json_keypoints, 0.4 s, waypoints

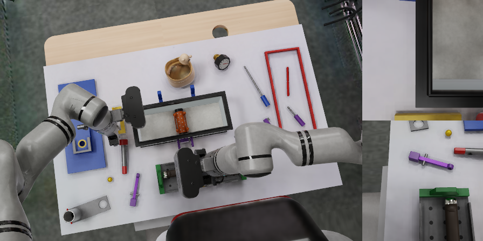R 183 -9 96, 1 27 -96, 100 0 1, 24. L 326 192 26, 0 1 -100, -100 -2 0, 23. Camera 155 35 984, 18 -3 -98, -17 -98 0
{"right": {"points": [182.2, -41.6, 211.3, 160.7, -9.1, 95.7, 205.1, -9.2, 95.9]}, "left": {"points": [326.2, 191.3, 146.1, 304.7, 191.9, 26.2, 347.4, 192.6, 26.1]}}

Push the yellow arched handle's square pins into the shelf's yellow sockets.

{"right": {"points": [182.2, -41.5, 211.3, 161.2, -8.9, 95.7, 204.5, -9.0, 95.9]}, "left": {"points": [326.3, 190.4, 136.3, 305.1, 190.5, 16.3, 347.6, 191.3, 16.3]}}
